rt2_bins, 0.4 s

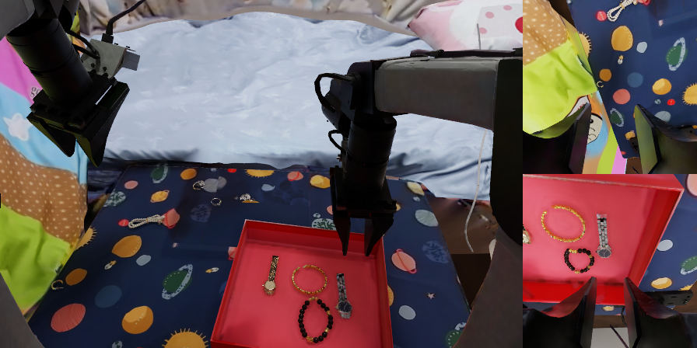R 245 -150 101, 0 0 -100, -11 -99 0, 28. L 322 247 226, 33 -6 -94, -41 -91 -8, 46. Camera -160 2 549, 79 -2 -61, -2 -100 0

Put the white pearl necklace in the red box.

0 122 87 144 128 128 127 170 152 115 89 138 147 78 122
